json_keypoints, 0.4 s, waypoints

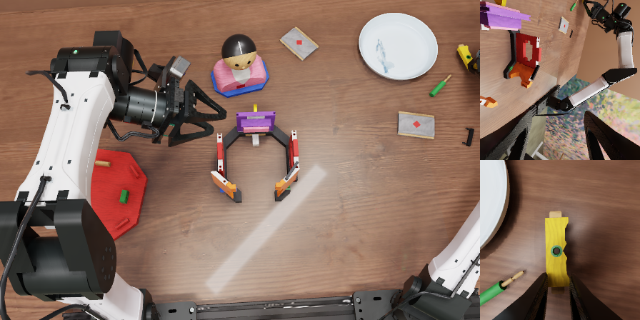R 505 -500 38, 44 11 -89, 12 -99 -6, 22. L 313 91 236, -6 -89 -45, 13 -45 88, 50. Camera 30 52 850, 33 0 -94, -6 -100 -2
{"right": {"points": [451.7, -512.8, 145.1, 502.2, -479.5, 39.4, 507.4, -520.9, 37.1]}, "left": {"points": [320.6, 198.2, 290.4, 317.4, 75.4, 267.3, 308.4, 107.3, 205.5]}}

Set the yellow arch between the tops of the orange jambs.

{"right": {"points": [426.7, -478.9, 195.8, 477.9, -437.7, 94.9, 485.7, -456.0, 93.3]}, "left": {"points": [313.8, 196.5, 292.3, 309.5, 73.5, 269.8, 301.4, 105.9, 206.9]}}
